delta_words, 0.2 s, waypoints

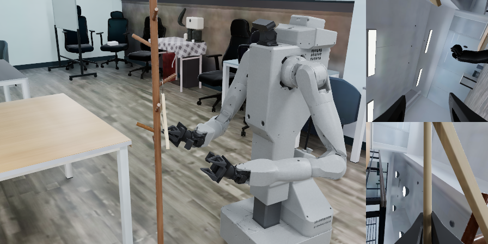R -83 595 1507, -71 -40 -59, 45 -89 7, 9. L 95 673 1331, -73 -47 -50, -51 86 -5, 48. Base. Head -14 28. Camera 1549, 0 34 94, 100 0 0

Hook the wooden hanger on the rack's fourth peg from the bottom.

R right 0 tipaway 0 open 25 L right 0 tipaway 0 B500500500 E500500
